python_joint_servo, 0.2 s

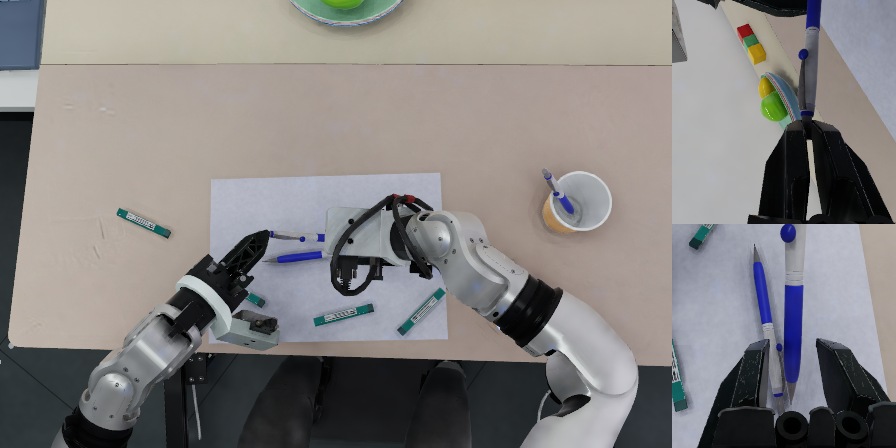R joints -62 -45 52 -5 28 35 45, 290 8 60, 9 67 -74, 99 -2 10, 28. L joints -3 49 2 -38 50 -18 -42, 279 100 115, 74 -52 -43, -16 48 -86, 5. Camera 164 -25 864, 18 5 -98, 3 -100 -5
right.servo_j([-1.078, -0.778, 0.902, -0.086, 0.494, 0.611, 0.793])
right.gripper.move(0.028)
left.servo_j([-0.060, 0.861, 0.030, -0.655, 0.871, -0.320, -0.739])
left.gripper.move(0.005)

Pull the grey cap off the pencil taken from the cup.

right.servo_j([-1.049, -0.798, 0.899, -0.065, 0.483, 0.542, 0.805])
left.gripper.move(0.003)
